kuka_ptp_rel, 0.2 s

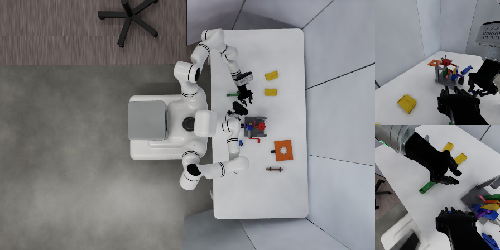R joints 74 114 -157 -80 47 59 53, 272 66 55, 21 23 -95, 77 -64 1, 13. L joints -25 -77 161 64 -14 40 -34, 348 132 102, 40 -79 -47, -89 -46 0, 19. Camera -17 -50 2007, 0 3 -100, 100 -2 0

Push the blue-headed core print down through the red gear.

R: PTP_REL {A1 -6.09, A2 -8.74, A3 -1.62, A4 -15.37, A5 -13.00, A6 -1.27, A7 6.39}
R: GRIP(0.0)
